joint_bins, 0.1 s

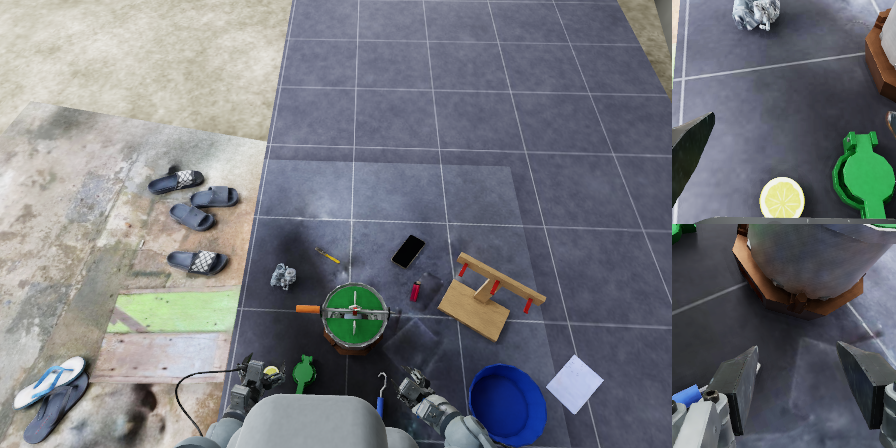R joints -113 44 25 118 -7 -7 -13, 250 -195 185, 58 43 -70, 78 -53 32, 51. L joints 115 -75 -30 -122 -9 17 1, 285 205 208, 77 -14 -62, -17 -98 0, 101. Camera 73 -28 1434, 49 3 -87, 4 -100 -1

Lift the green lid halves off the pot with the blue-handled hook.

135 119 122 127 117 129 122 126 128 128 128 128 128 128 128 255
